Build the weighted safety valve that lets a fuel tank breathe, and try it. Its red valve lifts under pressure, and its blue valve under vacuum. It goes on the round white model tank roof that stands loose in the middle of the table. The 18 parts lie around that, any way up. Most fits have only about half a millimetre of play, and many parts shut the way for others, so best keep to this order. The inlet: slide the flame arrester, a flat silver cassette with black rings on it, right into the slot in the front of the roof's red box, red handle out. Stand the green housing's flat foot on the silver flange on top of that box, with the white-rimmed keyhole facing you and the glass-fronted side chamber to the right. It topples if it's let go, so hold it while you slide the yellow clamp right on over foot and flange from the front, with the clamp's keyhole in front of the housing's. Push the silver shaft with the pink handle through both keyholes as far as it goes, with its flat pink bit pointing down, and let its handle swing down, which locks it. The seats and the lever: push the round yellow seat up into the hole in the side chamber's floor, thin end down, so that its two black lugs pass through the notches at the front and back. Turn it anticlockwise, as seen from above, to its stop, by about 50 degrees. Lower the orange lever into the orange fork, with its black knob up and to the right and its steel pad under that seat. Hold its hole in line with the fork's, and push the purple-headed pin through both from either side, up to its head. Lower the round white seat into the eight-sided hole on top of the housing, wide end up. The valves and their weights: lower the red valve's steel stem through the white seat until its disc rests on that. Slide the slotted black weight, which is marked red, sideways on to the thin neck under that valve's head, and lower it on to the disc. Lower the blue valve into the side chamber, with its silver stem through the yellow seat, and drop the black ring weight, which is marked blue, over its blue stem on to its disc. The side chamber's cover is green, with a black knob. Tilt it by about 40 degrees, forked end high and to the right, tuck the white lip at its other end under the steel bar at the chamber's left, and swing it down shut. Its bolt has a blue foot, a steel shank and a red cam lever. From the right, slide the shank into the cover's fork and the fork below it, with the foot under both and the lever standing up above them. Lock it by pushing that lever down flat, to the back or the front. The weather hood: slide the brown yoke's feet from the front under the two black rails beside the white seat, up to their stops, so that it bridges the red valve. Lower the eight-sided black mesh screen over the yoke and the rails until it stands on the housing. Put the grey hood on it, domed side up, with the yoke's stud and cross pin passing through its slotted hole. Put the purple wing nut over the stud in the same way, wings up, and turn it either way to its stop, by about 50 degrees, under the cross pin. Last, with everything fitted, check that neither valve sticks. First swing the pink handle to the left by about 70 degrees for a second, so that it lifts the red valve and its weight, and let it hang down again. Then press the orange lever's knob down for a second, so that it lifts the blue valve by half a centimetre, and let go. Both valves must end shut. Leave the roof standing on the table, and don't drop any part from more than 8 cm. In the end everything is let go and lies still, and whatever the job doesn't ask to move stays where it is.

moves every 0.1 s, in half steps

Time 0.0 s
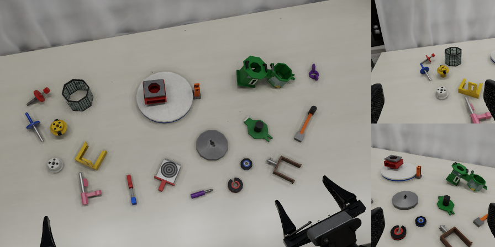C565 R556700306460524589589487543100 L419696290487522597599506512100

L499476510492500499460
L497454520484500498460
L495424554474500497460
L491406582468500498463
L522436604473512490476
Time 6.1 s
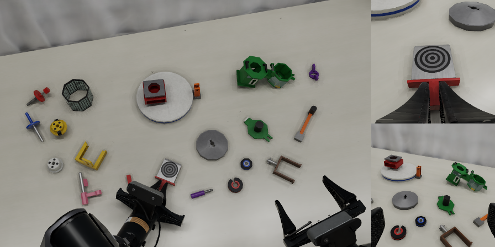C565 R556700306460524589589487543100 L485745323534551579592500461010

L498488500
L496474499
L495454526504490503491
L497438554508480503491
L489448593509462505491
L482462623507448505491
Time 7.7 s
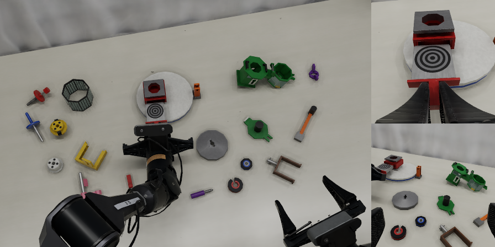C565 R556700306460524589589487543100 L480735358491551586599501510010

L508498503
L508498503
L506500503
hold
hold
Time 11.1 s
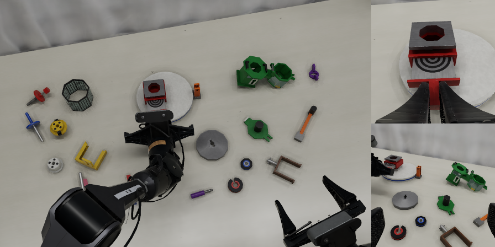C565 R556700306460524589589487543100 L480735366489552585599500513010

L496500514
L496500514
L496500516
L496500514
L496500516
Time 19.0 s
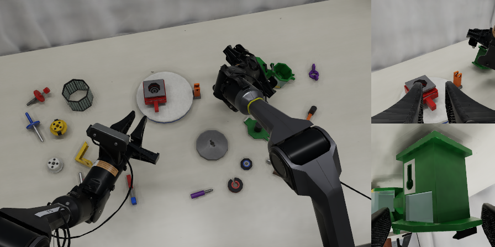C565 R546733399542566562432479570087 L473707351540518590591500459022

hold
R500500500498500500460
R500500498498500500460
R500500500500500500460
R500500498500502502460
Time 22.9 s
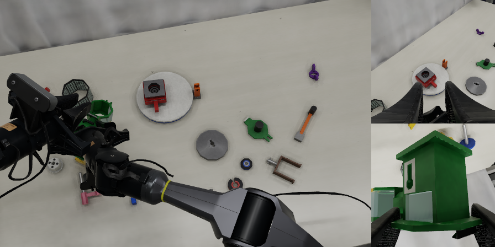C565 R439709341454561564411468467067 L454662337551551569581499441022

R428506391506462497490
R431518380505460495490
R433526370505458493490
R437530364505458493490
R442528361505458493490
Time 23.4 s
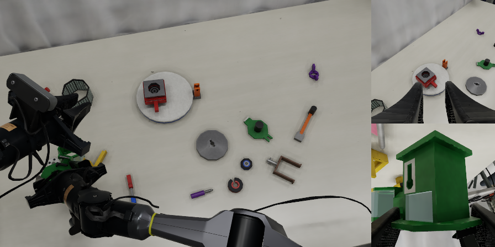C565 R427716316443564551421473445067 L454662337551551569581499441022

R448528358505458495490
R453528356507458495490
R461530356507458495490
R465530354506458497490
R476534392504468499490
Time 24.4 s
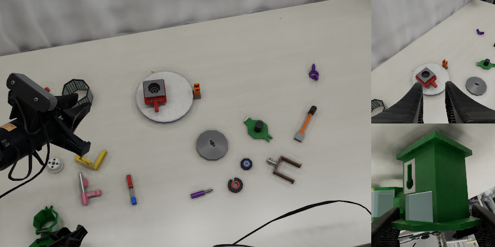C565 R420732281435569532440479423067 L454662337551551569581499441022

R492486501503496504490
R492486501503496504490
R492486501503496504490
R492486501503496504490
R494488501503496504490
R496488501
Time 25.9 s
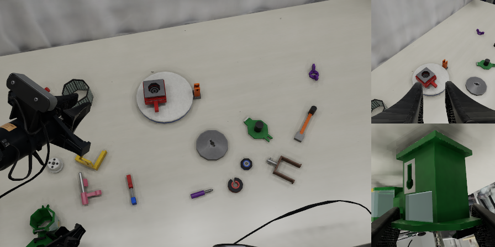C565 R419731281433567532442479421067 L454662337551551569581499441022

hold
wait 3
R498506498
R498512498
R496516497500498500490
R496522497
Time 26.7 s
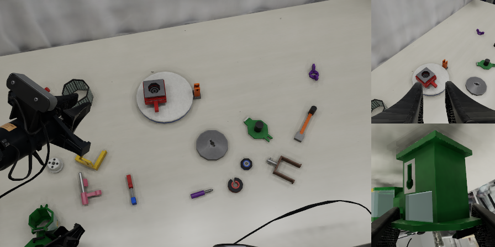C565 R418730281432566532443479421067 L454662337551551569581499441022

R498526498
R502528498
R502526500
R502522500
R502520500
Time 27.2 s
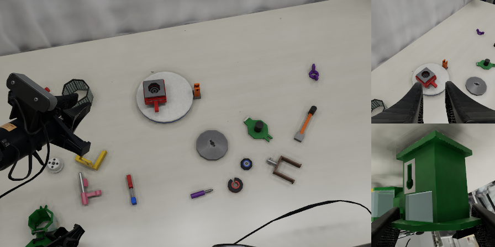C565 R418731281431566531443478421067 L454662337551551569581499441022

R502518500
R502518500
R502516500
R500510500
R500508500
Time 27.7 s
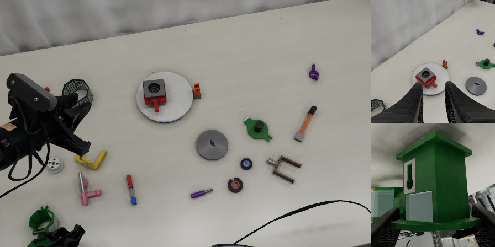C565 R418732281432566531443479420067 L454662337551551569581499441022

R500506500
R502506500
R500506500
R500506500
R502506500
R502506500
R502506500
R502506500
R502506500
R502504500
R502504500
R502504500
R502504500
R502504500
R502504500
hold
R502504500500500500514 L500500500500500500540
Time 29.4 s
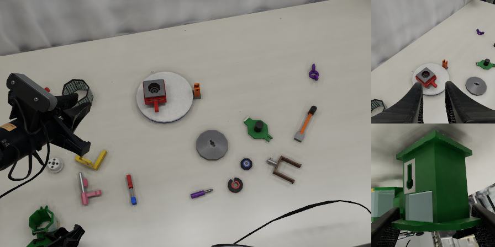C565 R418732281432566531443479420067 L454662337551551569581499441030

R502504500500500500512 L500500500500500500540
R502504500500500500510 L500500500500500500540
R500494500 L500500500500500500522
R496486499 L500500500500500500509
R496486499
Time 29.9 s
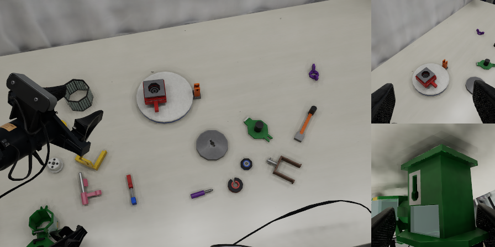C565 R419735281433567531443479421077 L454662337551551569581499441078

R496486499
R496486499
R496488499
R496488499
R496488499
R502474502 L503526508488502502500
R507462507 L506552517477504505500
R517448508 L506592527458504513500
R525448509 L502624533445504519500
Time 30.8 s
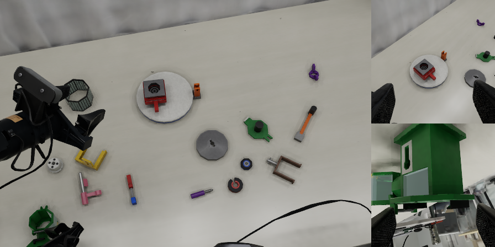C565 R419726281430564531445478420077 L454669340550560562580494441078

R533448523494506497500 L498644530438502524500
R538448533490510499500 L493650525438500526500
R543468556464526509500 L485648518439496530500
R545490573443540521500 L478644515441494532500
R548506579429548531500 L470642510443492537500
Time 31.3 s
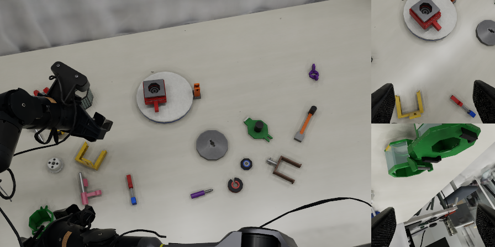C565 R425715291429564529437459435077 L451698345536588531583485447078

R546510577424550536500 L463642507444490541500
R549504571424552538500 L457640502447486547500
R549496569426552542500 L452638500451486550500
R553488572425552544500 L460620499464488542500
R557484572427554547500 L468604496473492533500
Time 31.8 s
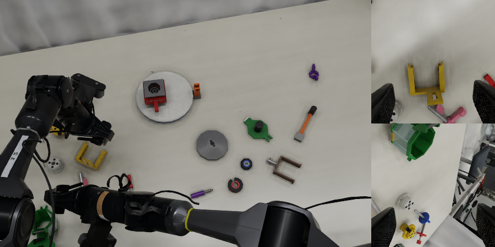C565 R436714307422556527439421489077 L443724346507600502591494458078

R565482575427554547500 L480574497487496520500
R569480576429554549500 L490554499494500511500
R574476577431552551500 L496532499499500506500
R579476575435552552500 L498522498
R583474574436550554500 L498518498
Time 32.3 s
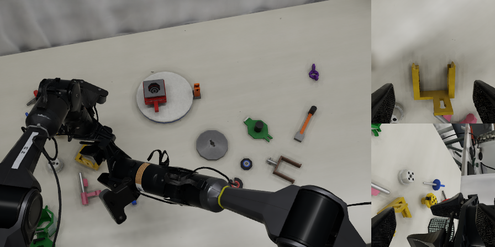C565 R450708324417543535475415546077 L441731346502600499592497460078

R585476570440550553500 L501516496
R588478566444548553500 L501516496
R588480564449546552500 L501514496
R600480564448546556500 L498510498
R612478566448548560500 L498504500
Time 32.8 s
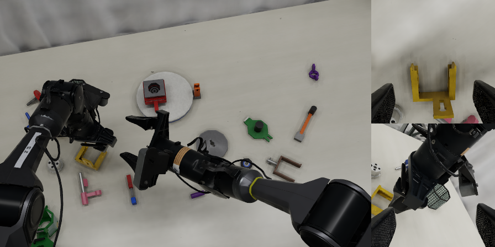C565 R469702338418528550524437574077 L441733346501600498592498460078

R626482565449552564500
R633486564451552566500
R636500557455552563500
R638512553458550559500
R618530540466542546500
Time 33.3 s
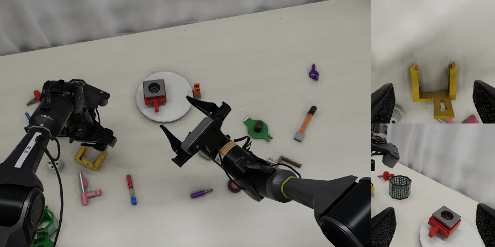C565 R496701351432516571569481570077 L441733346501600498592499460078

R599540531471536536500
R568538519479524523500
R548538515484518514500
R527532508489510507500
R516526502492506501500
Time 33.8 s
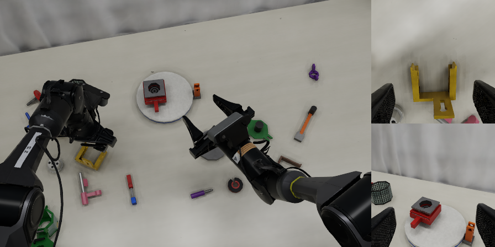C565 R507703355440514579579498561077 L441733346501600498592499460078

R510522499494504499500
R508522499494504499500
R508522499494504499500
R508522499494504497500
R506518499
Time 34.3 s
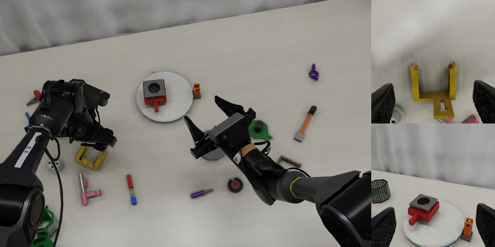C565 R508705355441515579580499560077 L441733346501600498592499460078

R502512498
R500506498
hold
hold
hold
L504518501500502502500
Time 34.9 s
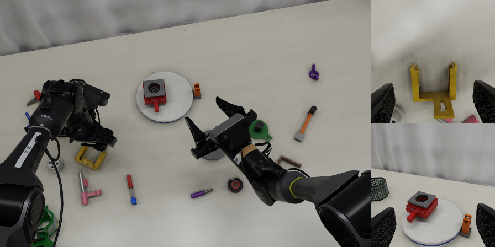C565 R508706355442516580581500559077 L441733346501600498591499460078

L506536501
L506544501
L506546499
L506544499498502500500
L504542499
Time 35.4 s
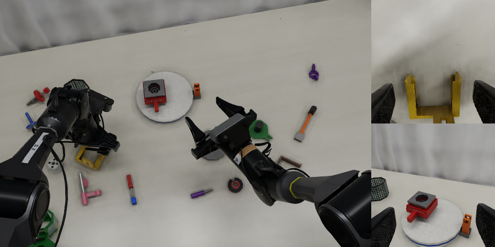C565 R508706355442516580581500559077 L442741346500600497591499459078

L502534498
L500524498
L500514498
L500506498
L500504498
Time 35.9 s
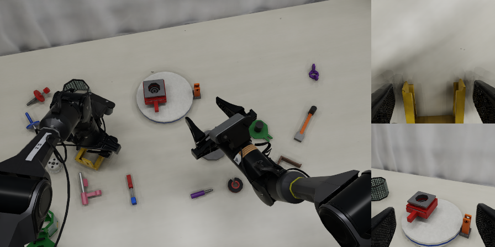C565 R508706355442516580581500559077 L442745346500600497591499459078

L501504496
L501504496
L501504496
hold
hold
hold
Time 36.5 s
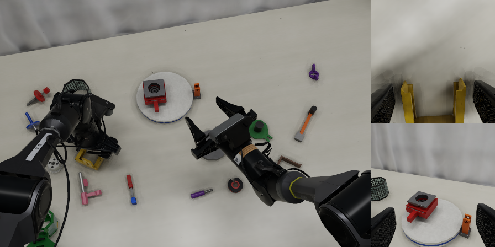C565 R508706355442516580581500559077 L441745346500600497591499459078

hold
L500498500500500500460
L500498500500500500460
L500500500500500500460
L500500500500500500460
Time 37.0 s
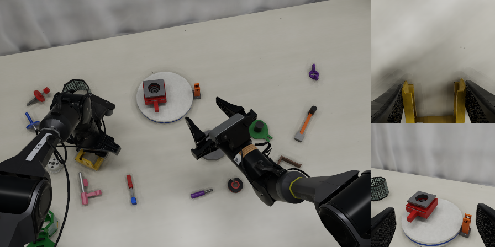C565 R508706355442516580581500559077 L441745346500600497591499458059

L500498500500500500460
L500498500500500500460
L500500500
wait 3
R471488490507488491496 L496484501
R440478480513476480500 L492468503
R406462465527460463500 L514446502501484490490
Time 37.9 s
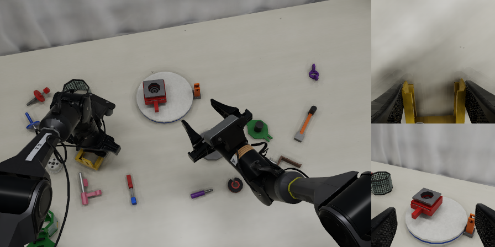C565 R504706353438519576576492564075 L442744346500600497591499458059

R381446452539448453500 L540426501505468478490
R379438441548444444500 L572422502505444462490
R383438436553444438500 L595426501503426450490
R401444438557448439500 L603428502498418441490
R417450440559452439500 L603426502492416438490
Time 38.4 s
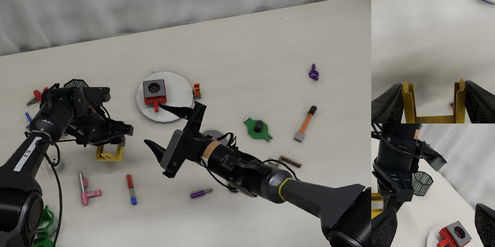C565 R481697341421527555535446576075 L455731345526596503596474497059

R435454445558456441500 L598422509490416438490
R444456448560460443500 L593418514488418438490
R456462454560462445500 L579432515487432446490
R463468457562464444500 L567448515488446454490
R473478464560468443500 L548476515494468473490
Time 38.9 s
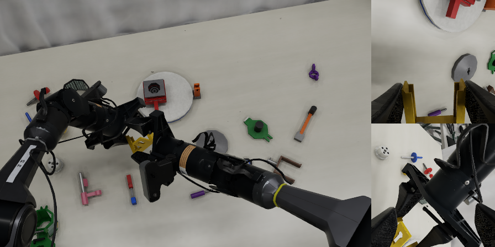C565 R470692330421541545485415551075 L471720347553583515572446543059

R480486469558470443500 L535498513498484486490
R489496474556472443500 L519500509501492494490
R497504479554474443500 L509502505501496496490
R504512486555474439500 L506502503
R507518491555474437500 L506500503
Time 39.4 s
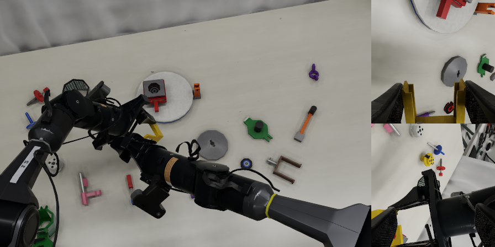C565 R469696324432556547441420510075 L474720348555581518569443545059

R515530494556472431500 L506500503
R520542499557472425500 L504500503
R526550501557474421500 L504500503
R529552506555474419500
R533544508555474419500
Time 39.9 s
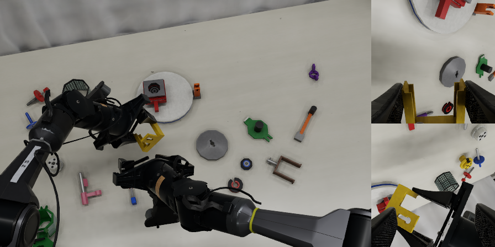C565 R475706322454568558411465471075 L474720348556581518568443546059

R533536512555472419500
R532522514557474419500
R530512516559474419500
R526498516559474421500
R522486517559476423500
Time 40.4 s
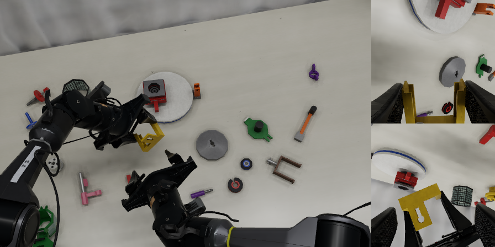C565 R482712323478562575418530451075 L475720348556581518568443546059

R512490530548482442500
R502496545536488458500
R494502546521494479500
R492504541513498492500
R496500530508502497500
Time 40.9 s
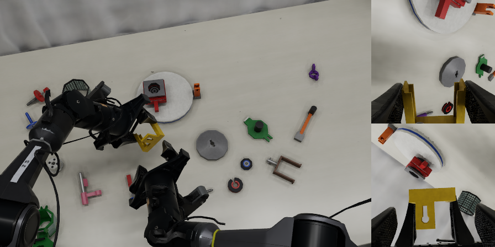C565 R483713329484552584433556452075 L475720348556581518568443546059

R495496520
R494494511
R497492510
R497492510
R497492510
